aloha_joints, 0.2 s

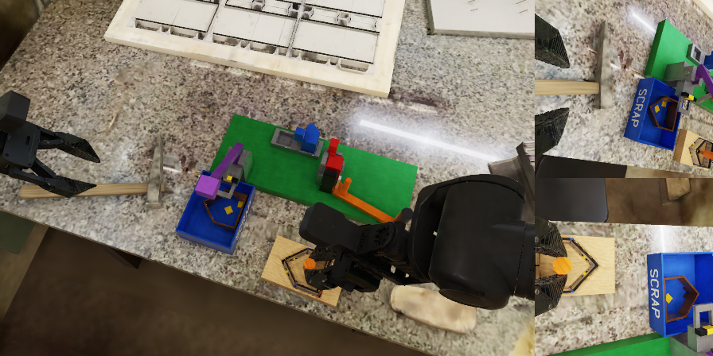R joints 81 -147 -64 -115 -80 39 2, 356 12 65, 4 43 -90, 100 -9 0, 20. L joints -18 82 -36 -76 36 -9 -66, 407 450 95, 20 -60 -77, -95 -30 -2, 48. Camera 168 42 796, 41 12 -90, 27 -96 0
[-0.322, 1.435, -0.624, -1.331, 0.630, -0.160, -1.153, 0.51, 1.418, -2.570, -1.109, -2.005, -1.398, 0.689, 0.037, 0.21]

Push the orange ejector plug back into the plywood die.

[-0.322, 1.435, -0.624, -1.331, 0.630, -0.160, -1.153, 0.52, 1.431, -2.571, -1.102, -1.999, -1.387, 0.681, 0.036, 0.00]
